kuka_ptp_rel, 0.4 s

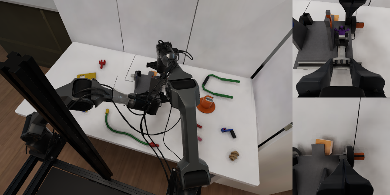R joints 26 138 -121 -7 61 22, 501 -89 85, 27 3 -96, 12 -99 0, 0. L joints -64 138 -101 58 58 -105, 360 -87 72, 72 9 -69, 13 -99 0, 35. Camera -159 -195 799, 55 16 -82, 29 -96 0

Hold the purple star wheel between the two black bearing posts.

L: PTP_REL {A1 0.05, A2 -0.12, A3 0.30, A4 0.46, A5 -0.62, A6 -0.76}
L: GRIP(49.9)
